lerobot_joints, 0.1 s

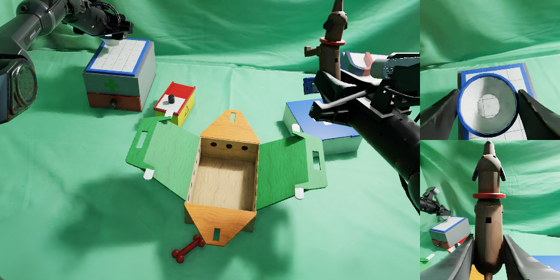R joints 20 76 -28 -10 -44 15, 351 -134 265, 89 46 -1, 45 -88 -16, 30. L joints 4 131 -124 -14 37 21, 637 308 163, 75 -12 -65, -15 -99 1, 64. Camera -130 16 575, 72 5 -69, 10 -99 4
{"right_j1.pos": 20.2, "right_j2.pos": 75.5, "right_j3.pos": -28.4, "right_j4.pos": -10.0, "right_j5.pos": -43.8, "right_j6.pos": 15.2, "right_grip.pos": 30, "left_j1.pos": 4.1, "left_j2.pos": 131.1, "left_j3.pos": -124.0, "left_j4.pos": -14.5, "left_j5.pos": 37.3, "left_j6.pos": 20.6, "left_grip.pos": 64}

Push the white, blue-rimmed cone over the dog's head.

{"right_j1.pos": 21.2, "right_j2.pos": 75.4, "right_j3.pos": -36.7, "right_j4.pos": -10.6, "right_j5.pos": -25.5, "right_j6.pos": 0.8, "right_grip.pos": 0, "left_j1.pos": 1.7, "left_j2.pos": 126.5, "left_j3.pos": -126.1, "left_j4.pos": -16.6, "left_j5.pos": 47.8, "left_j6.pos": 9.0, "left_grip.pos": 23}
